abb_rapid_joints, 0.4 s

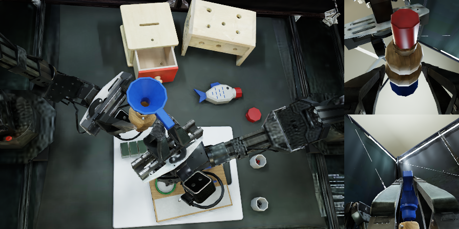R joints 16 58 -43 -165 101 113, -106 121 389, 23 14 96, 59 -81 -2, 14. L joints 15 -3 68 -139 104 -19, -62 155 308, -48 -69 53, 82 -57 -1, 52. Camera -252 200 863, 32 -18 -93, -6 -98 17
T_ROB_R: MoveAbsJ [15.7,58.0,-42.9,-165.0,100.7,113.3], vmax, fine, tool0;
T_ROB_R: g_MoveTo 13.6;
T_ROB_L: MoveAbsJ [14.9,-2.6,67.5,-138.8,104.1,-19.2], vmax, fine, tool0;
T_ROB_L: g_MoveTo 51.8;

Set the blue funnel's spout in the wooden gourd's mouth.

T_ROB_R: MoveAbsJ [15.8,59.1,-42.9,-164.9,101.6,113.3], vmax, fine, tool0;
T_ROB_R: g_MoveTo 0.2;
T_ROB_L: g_MoveTo 39.5;
